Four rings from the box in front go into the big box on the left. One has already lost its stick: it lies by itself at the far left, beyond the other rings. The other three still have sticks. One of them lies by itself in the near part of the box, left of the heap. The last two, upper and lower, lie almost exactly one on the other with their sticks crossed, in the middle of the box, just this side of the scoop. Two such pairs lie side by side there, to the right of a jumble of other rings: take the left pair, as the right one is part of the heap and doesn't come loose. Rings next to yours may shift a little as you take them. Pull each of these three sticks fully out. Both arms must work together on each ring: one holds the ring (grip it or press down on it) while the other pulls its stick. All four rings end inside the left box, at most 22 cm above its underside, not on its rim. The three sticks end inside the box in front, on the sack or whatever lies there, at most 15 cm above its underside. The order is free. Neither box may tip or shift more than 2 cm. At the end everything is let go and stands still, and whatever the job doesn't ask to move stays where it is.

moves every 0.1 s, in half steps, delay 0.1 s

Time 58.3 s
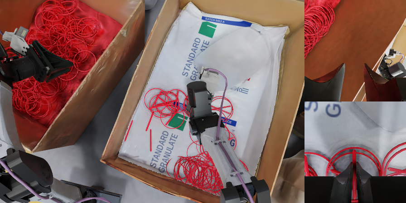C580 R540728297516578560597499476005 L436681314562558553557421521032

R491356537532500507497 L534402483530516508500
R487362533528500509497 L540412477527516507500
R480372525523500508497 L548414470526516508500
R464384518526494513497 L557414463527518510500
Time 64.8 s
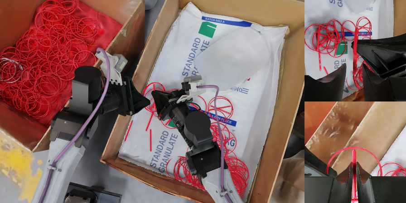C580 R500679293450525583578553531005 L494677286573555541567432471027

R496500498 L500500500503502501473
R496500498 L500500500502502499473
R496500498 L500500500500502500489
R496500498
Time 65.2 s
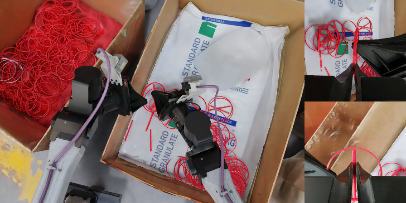C580 R500679293450525583578554531005 L494677286573555541568432470003

hold
hold
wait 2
R509488495
R518478492
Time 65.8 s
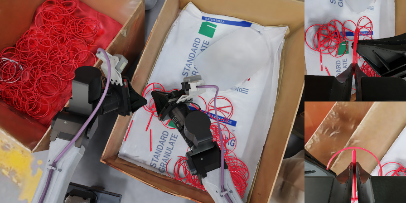C580 R499679293450525583578554531005 L494677286573555541568433470003

R531460485 L501496502
R545442481 L500494504
R550452474502500496497 L480482505
R548462470500500493497 L462470501
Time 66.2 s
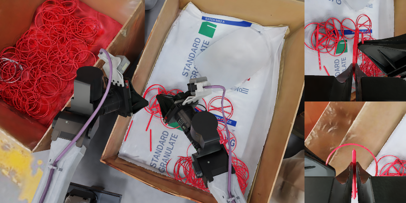C580 R504679290450530581579555528005 L495678285574555539567432470003

R539488464491498484497 L447458505
R535512461484498477497 L444446511510500497497
R530520467482498473497 L446446519509494492497
R524512473484498472497 L445450525506490487497
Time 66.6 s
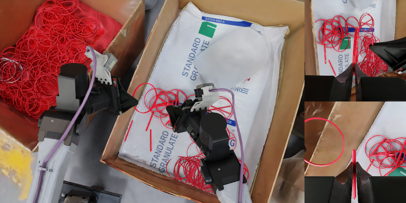C580 R511685281453549574584551519005 L487674286572556540568432473003

R516508479486500471497 L447456528501486486497
R510514485485502469497 L447460532497484483497
R499526487482502469497 L451464535496482481497
R492540486479502468497 L448468534494480481497
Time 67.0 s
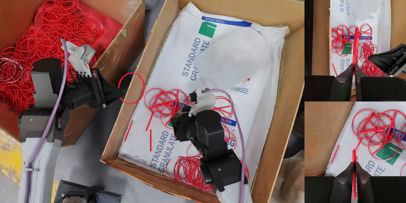C580 R514693273462570560591540511005 L476668292571551548566429478003

R489546488477502467497 L448468534494480481497
R485544490477504467497 L448466539494480481497
R480540493478504466497 L447470540492480482497
R477540492477504467497 L447472540492478482497
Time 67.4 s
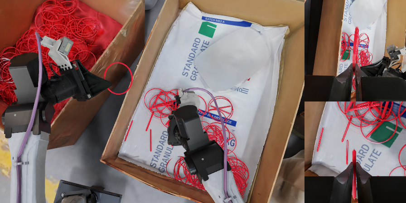C580 R511704266475587543597524507005 L467664298569548555563423488003

R477542492477506467497 L444474539487476482497
R476544495478508469497 L444476539486476483497
R476548495478508469497 L442478540483474482497
R477552497478506469497 L442484540481474483497
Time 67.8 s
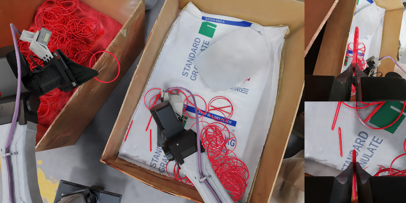C580 R508712261490596526599509504005 L459662304565547560559419498003

R480560502489506481497 L441486538481474483497
R482568505501506490497 L439486539481474483497
R488562507507504496497 L438490540482472485497
R499566494502504492497 L437494543482472485497
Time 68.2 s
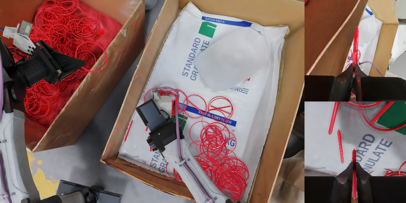C580 R504721261498598519600502502005 L450661310561548564553416512003

R505552493500502491497 L436502541480470486497
R506532494500502491497 L434510542479470487497
R504516500501502495518 L436520541479468487497
R504510502504502495518 L438530540480468489497
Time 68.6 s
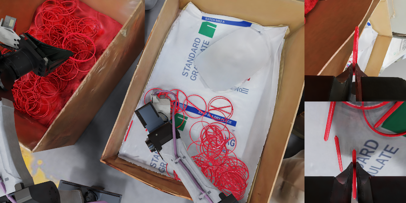C580 R504727259499598517600501502006 L442661317556549567545414526003

R504510502504502495513 L444540539484476493497
R503510501501500495500 L447544537491482496497
R504482507501500495500 L454552533495488499497
R504452511503500494500 L459558526496492500497
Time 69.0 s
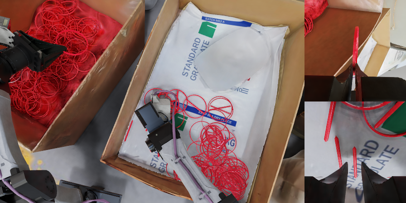C580 R504727259499599517600500502022 L435667322552551569540415534003

R501424527507500496505 L469566518493492500497
R497408543512500500505 L474574510491494500497
R500410544513500502500 L480570505490494499497
R513422550519490505500 L480576505491494500497
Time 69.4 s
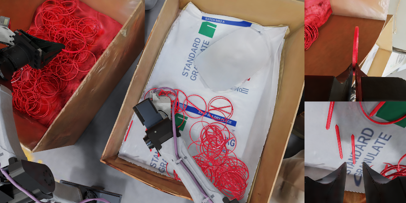C580 R505718259502599513600498502026 L432674326550551570540415533003

R528434553525480507500 L480582505491494500497
R541442552528470509500 L481592504489494501497
R541440555533462513500 L481596504489494501497
R548450544532456512505 L481596504489494501497
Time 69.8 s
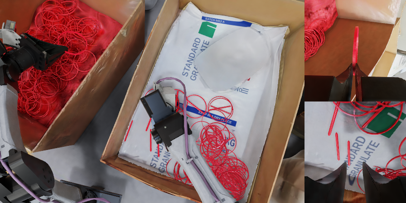C580 R508711267496597522600502509026 L431683328550551570541415533003

R550466536528452509505 L483594503491496500497
R551474533526450508505 L485594502491496500497
R548476532527450510500 L487596501489496501497
R547476533529448511500 L487594501489494501497
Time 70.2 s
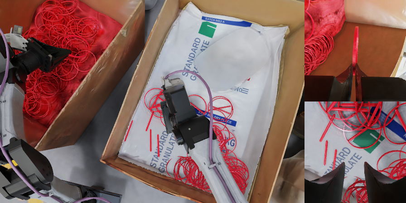C580 R518707276482592535595506531032 L430696330549552570542416534003

R544474532529448511500 L487594501489494501497
R542476533529448511500 L488594500489496501497
R540480534530448513500 L490596499489496501497
R539482533530446513505 L492596498491496500497
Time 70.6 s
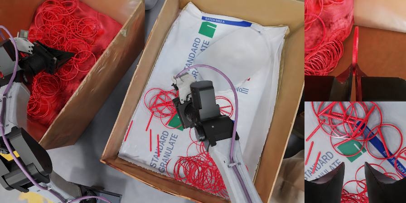C580 R526707281470587540587508548032 L429706332548553570543416534003

R538482534532446512505 L494596497491496500497
R534488536533446513500 L494594497489496501497
R532500532533446513500 L494594497489496501497
R520526523522458510500 L494586497489496501497
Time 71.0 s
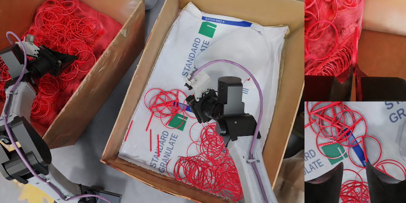C580 R534704288455578544574504567037 L428718333547554570544417534003

R508546514513470506500 L494576494491496500497
R500554504505478504500 L496564493491496500497
R498542501502486503500 L497550490491498500497
R496534500502490503500 L498538488491498500497
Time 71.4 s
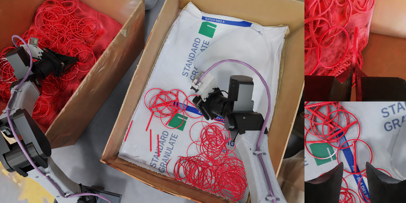C580 R537710291447573542564502577037 L427726334546555570544418535003

R498530501502494503500 L497530490493496500497
R499532498 L497524490493496500497
R501534497 L497524490493496500497
R501532497 L497526490493496500497
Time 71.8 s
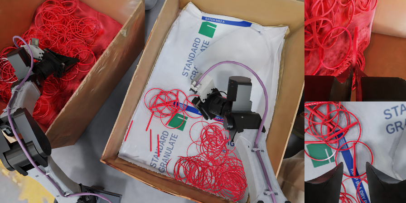C580 R537713291445572543562501578037 L427727334546555570545418535003

R501530497 L499526489493496500497
R501530497 L497526490493496500497
R501524497 L499526489492496498497
R501520497 L499526489492496498497
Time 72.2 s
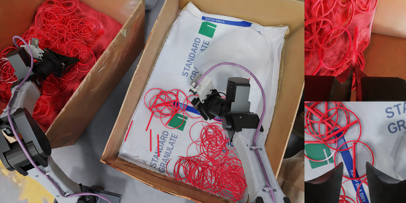C580 R537715291445572542562501578037 L427727334546555570545418535003

R501514497 L498526488492496498497
R501514497 L499526489492496498497
R501514497 L499526489492496498497
R501514497 L499526489492496498497
R501512497 L499526489492496498497
R501512497 L499526489492496498497
R501510497 L499524489493498500497
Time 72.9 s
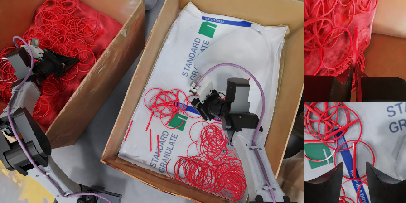C580 R537716291445572542562502578037 L427728334546555569545418536003

R500510500 L500516493495498499497
R500510500 L500506496
R499508498
R499504498
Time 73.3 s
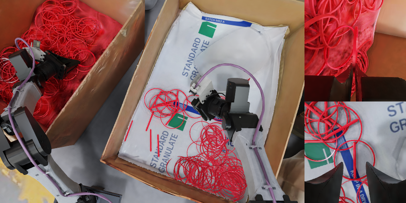C580 R537717291445572542562502578037 L427730333546556569544419537003

R500504500
hold
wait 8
R500530496497502495500 L500500500500500500530
R500560493492504491500 L500500500500500500530
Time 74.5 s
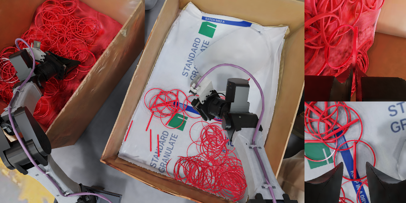C580 R537718291444572542562502579037 L427730333546557568544419538007

R500562488490504490500 L500500500500500500521
R504566486489504488500
R500562488491504489500
R496544493497502490500 L490484487
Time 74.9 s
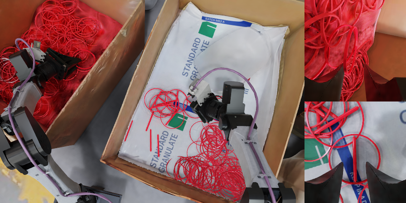C580 R538729290448575540563503578037 L427730333546557568544419538032

R495528496498502492500 L481468471
R495518496499502494500 L477438465504502502500
R495518496498502492500 L474400467513506506500
R496518493496502493500 L479394487521508509500
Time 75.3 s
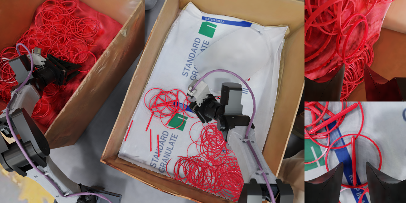C580 R538730290448575541563502577037 L426730325547562563541421547032

R496518493496502493464 L495386496527514510500
R496518493496502493464 L509390492523518508500
R492518486493500495484 L512388493523520508500
R492518486493500495500 L512372500527522510500
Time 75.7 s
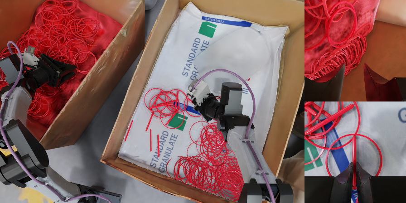C580 R539730291449575542564500577005 L426721322548561563544421543032

R492518486493500495500 L512358505532522512500
R490518487493500495500 L511360507532522512500
R490518487494500497497 L515358505534522511500
R492518486494500497497 L515360503532524512500
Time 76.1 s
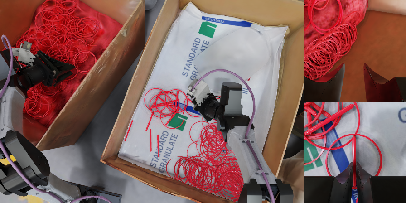C580 R539730291449575542564500577005 L428708319552560560548421538032

R492518486493500495497 L516368500531522510500
R491508492495500496497 L521364500534524511500
R490498499498500497497 L526362497534524511500
R492492502501500497497 L529368498534524511500
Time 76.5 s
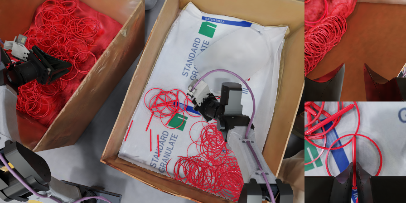C580 R539730291449575542564500577005 L430696317556559558551420532032

R491464512510500497497 L538364490534526511500
R491436524517500497497 L547360482534526511500
R490406527521500497497 L551372480534526511500
R491378528528500496497 L549384481534524511500
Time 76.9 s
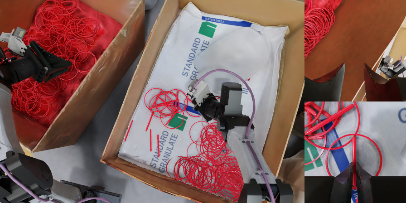C580 R539729291449575543564499577005 L435682314560558555556420523032

R491368533530500497497 L541404483528520509500
R483370531526504501497 L545416479527520510500
R472380523518508503497 L553418472527520510500
R460396514511518515497 L564418463529522511500
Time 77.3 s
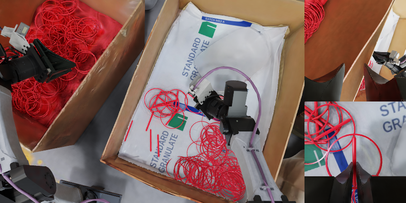C580 R538718293449571548564494577005 L441675311563557553560421515032

R454402512511526524497 L568424459528522512500
R453408511508534530497 L569442451522520510500
R453422495501536534497 L569462451518520511500
R451436487495538535497 L566476451515518510500
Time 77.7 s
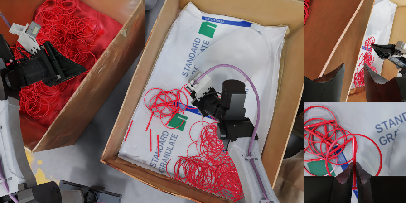C580 R530706295447562558573499568005 L452666304566556550564423501032

R453440486495538535497 L565478453516518512500
R452436488496540537497 L564478452518518511500
R455434489496540537497 L563478453519516510500
R453434490497540539497 L563484453518516508500
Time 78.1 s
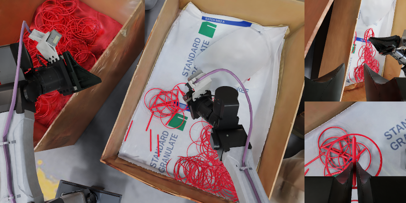C580 R523702294447555564581512557005 L462667298568557546567426494032

R453434490497542539497 L563488453515514505500
R454426487497542539497 L561494454512514505500
R454414487500544539497 L559498455511512503500
R456404491505544541497 L559502455511512503500
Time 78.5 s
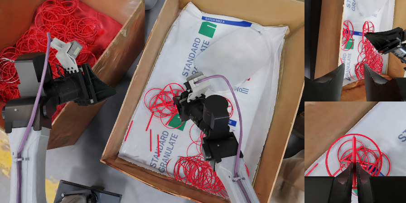C580 R514695292449547572586530542005 L473669290571557543568428483032

R457400490506546543497 L558502453511512503500
R465412490503544542497 L560506459511512503500
R472420491502542540497 L560508468511510503500
R488440495502534529497 L539502480508506502500
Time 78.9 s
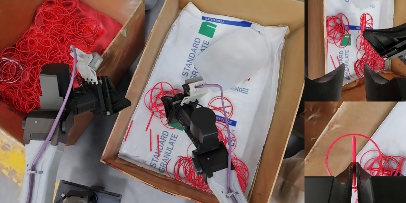C580 R506686290453538580585543530005 L482672284573557539567430476032

R499452498504524519497 L533504493
R506460499504516511497 L532502504507498500500
R505462497507512508497 L536504502506500499500
R502462496507510505497 L523500500
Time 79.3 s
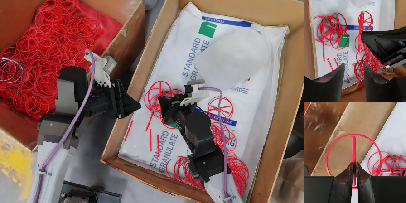C580 R505684290458536583584550521005 L488675283573557539567431473032

R503472498505508504497 L518500503
R502478499504506502497 L517498506
R502484499504504502497 L517502506
R503490501 L515504505
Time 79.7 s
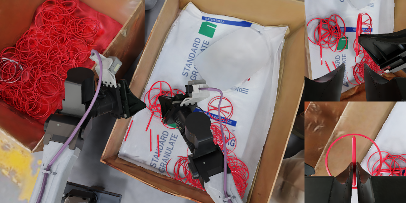C580 R505684290459536584584550520005 L491676284573556539567431473032

R503496501501504502497 L515506505
R504500502498504501497 L517506506
R502504503497502499497 L517504506
R502504503 L512502505
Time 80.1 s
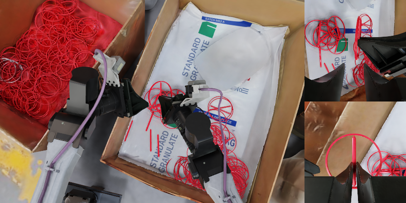C580 R505685290459536584584550520005 L493677285573556539567431473032

L508500502
R501492502 L505496501
R503490501 L505496501
R503490501 L505496501
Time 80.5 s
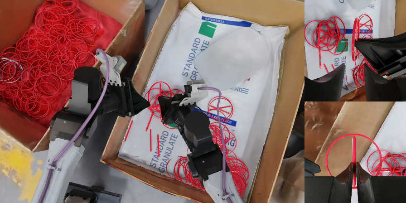C580 R505686290458537583584550520005 L493678285573556539568431474032

R504490502 L505496501
R503490501 L505496501
R504490502 L505496501
R504490502 L505494501
R504490502 L504496500
R504490502 L504496500
R504490502 L503496501
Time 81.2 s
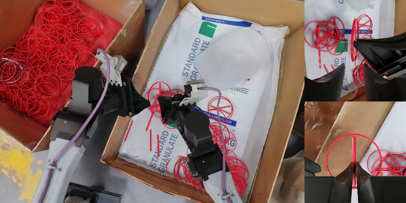C580 R505686290458537583584550520005 L494678285573556539567431473032

R502488503 L503496501
R502486503 L503496501
R500486504
R500486504 L503496501
R500486504
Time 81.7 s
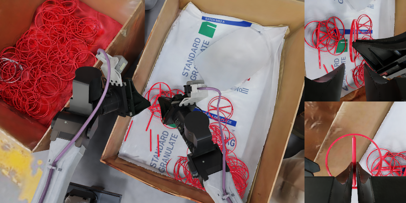C580 R505687290458538582584550520005 L494678285573556539567431473032

R500486504
R500486504
R500486504
R500486504
R500486504
R499486503
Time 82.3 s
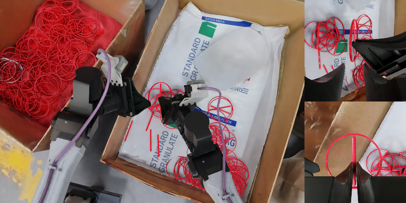C580 R505687290459538583585550519005 L494678285573556539567431473032

R499488503
R500490500
R500492500
R500492500
R489478504508494507497 L503490510505498497500
R478462506515488510497 L506484519511498496500
